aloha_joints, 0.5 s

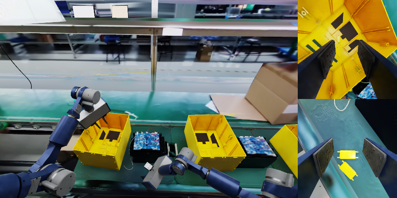R joints -65 88 30 -67 24 49 -3, 438 13 38, 29 42 -86, 82 -57 0, 49. L joints -123 -106 103 -75 8 95 -60, 638 266 215, 27 -5 -96, 65 -73 22, 37. Torso joints 646. Base. Camera 115 0 854, 76 0 -65, 0 -100 0
[-2.147, -1.847, 1.802, -1.315, 0.143, 1.662, -1.042, 0.43, -1.140, 1.534, 0.522, -1.173, 0.426, 0.853, -0.049, 0.57, 0.646, 0.000, 0.000, 0.000]

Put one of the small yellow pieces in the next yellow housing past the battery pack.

[-2.147, -1.847, 1.802, -1.315, 0.143, 1.662, -1.042, 0.43, -1.151, 1.525, 0.518, -1.182, 0.399, 0.847, -0.028, 0.56, 0.646, 0.000, 0.000, 0.000]
